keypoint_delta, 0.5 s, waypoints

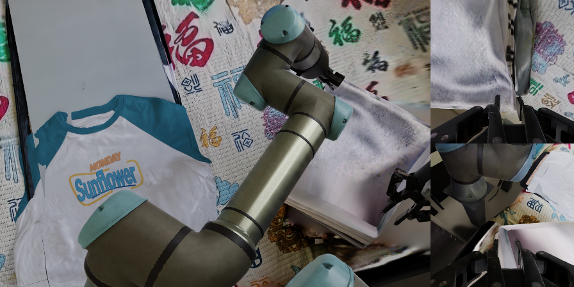R 385 1059 286, -41 87 -28, -74 -14 65, 29. L 267 1049 606, 47 87 12, -69 28 67, 29. Camera 1300, 0 92 39, 100 0 0

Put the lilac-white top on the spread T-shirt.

R494510497503502497496500503 L508511500494501505501500500
